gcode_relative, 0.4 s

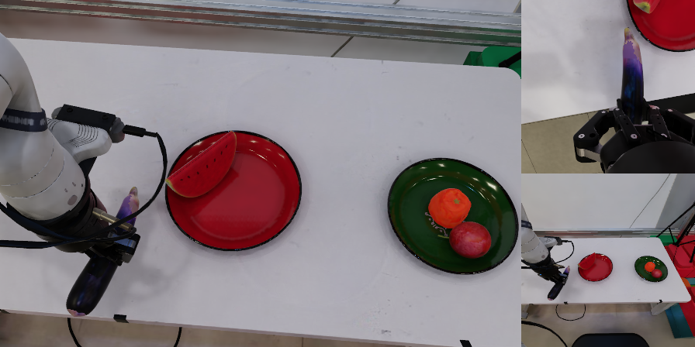R 253 143 137, 4 0 -100, 36 -93 1, 35. Camera 178 -181 801, 41 29 -87, 58 -82 0

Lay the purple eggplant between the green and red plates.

G91 G1 X92.3 Y-64.5 Z0.7 A0.3 B0.2 C0.6 S0.0
